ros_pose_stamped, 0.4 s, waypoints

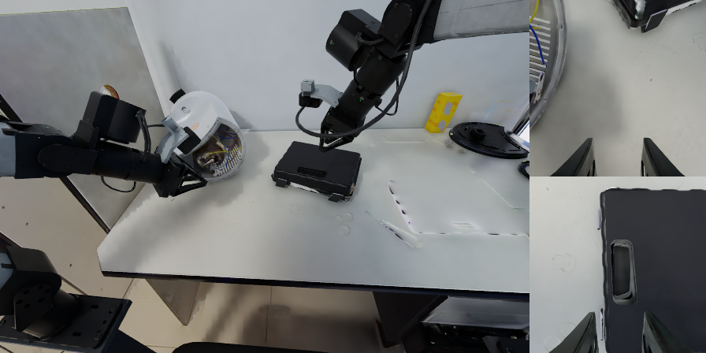R 331 -70 163, 20 37 -91, 94 -34 7, 30. L 258 212 112, 52 -55 -66, -72 -69 1, 30. Camera -86 6 413, 76 12 -64, 11 -99 -6
right_pose: {position: {x: 0.3313, y: -0.0698, z: 0.1627}, orientation: {x: -0.796, y: -0.567, z: -0.192, w: 0.095}}
right_gripper: {position: 0.0296}
left_pose: {position: {x: 0.2583, y: 0.2117, z: 0.1122}, orientation: {x: 0.838, y: -0.356, z: 0.378, w: 0.166}}
left_gripper: {position: 0.0301}

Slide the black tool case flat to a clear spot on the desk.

right_pose: {position: {x: 0.3377, y: -0.0428, z: 0.0646}, orientation: {x: -0.810, y: -0.574, z: -0.096, w: 0.075}}
right_gripper: {position: 0.0300}
left_pose: {position: {x: 0.2584, y: 0.2118, z: 0.1123}, orientation: {x: 0.838, y: -0.356, z: 0.378, w: 0.166}}
left_gripper: {position: 0.0299}
